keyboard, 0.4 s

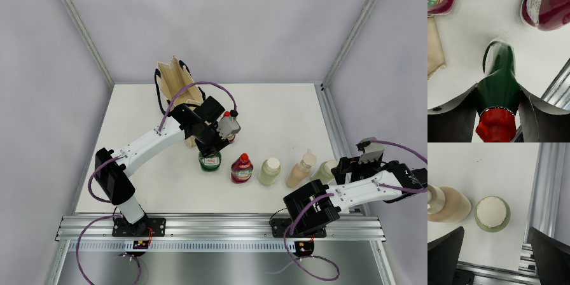R 445 738 337, -13 55 82, 98 -2 17, 85. L -22 755 420, 38 91 17, 40 0 -92, 48. Camera 938, -1 86 52, 100 1 0

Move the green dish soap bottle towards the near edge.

L> a4 f2 s7 j1 x43
